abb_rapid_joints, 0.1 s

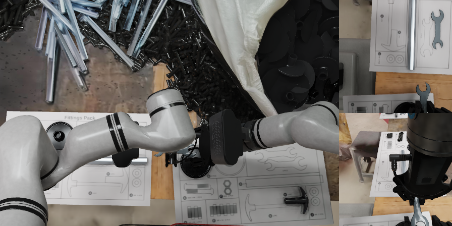R joints 42 92 -144 -78 -85 -42 119, 280 -2 90, -3 61 -79, 100 4 0, 44. L joints -60 -111 131 78 125 89 -342, 276 44 91, -1 -1 -100, 100 4 -1, 13. Camera 134 45 1034, 24 0 -97, 2 -100 0
T_ROB_R: MoveAbsJ [42.3,92.2,-143.9,-77.8,-85.2,-41.7,118.8], vmax, fine, tool0;
T_ROB_R: g_MoveTo 43.5;
T_ROB_L: MoveAbsJ [-60.4,-111.2,131.0,77.6,125.0,88.9,-341.9], vmax, fine, tool0;
T_ROB_L: g_MoveTo 13.4;

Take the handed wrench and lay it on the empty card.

T_ROB_R: MoveAbsJ [41.5,92.2,-143.9,-78.0,-85.2,-41.2,118.5], vmax, fine, tool0;
T_ROB_R: g_MoveTo 0.0;
T_ROB_L: g_MoveTo 0.0;
